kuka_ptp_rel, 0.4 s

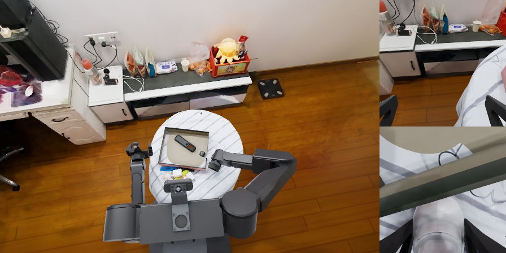R joints -49 49 95 -108 -54 -9 66, 295 -204 23, 1 0 -100, 86 -51 1, 53. L joints -5 -5 1 104 4 0 -31, 439 236 103, 93 2 -37, 1 -100 -3, 99. Camera -14 -35 1238, 43 -3 -90, -8 -100 -1

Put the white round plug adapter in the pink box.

R: PTP_REL {A1 -0.78, A2 0.71, A3 -0.63, A4 -1.51, A5 -0.50, A6 -0.21, A7 1.31}
R: GRIP(12.6)
